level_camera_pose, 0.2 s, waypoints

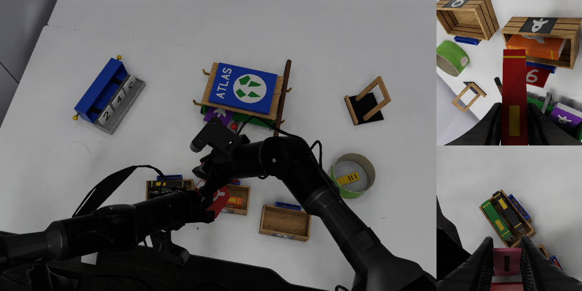R -31 728 256, -61 77 17, 52 23 82, 19. L -30 771 205, 58 71 40, -81 45 37, 20. Camera 944, 0 92 38, 100 0 0
R492682314439577517552523582019 L493693301558571540419545537020

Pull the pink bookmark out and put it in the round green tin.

R491680315439578517552524582000 L493693301558571540419545537000
